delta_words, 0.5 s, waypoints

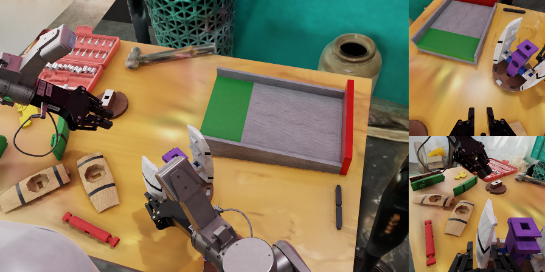R -130 626 374, -62 34 71, 75 0 66, 27. L -231 576 510, 74 67 7, 9 0 -100, 18. Camera 725, -6 78 62, 100 8 0

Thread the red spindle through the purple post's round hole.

R right 28 up 16 near 50 ccw 3 tipright 1 close 1 L right 0 tipaway 0 close 1
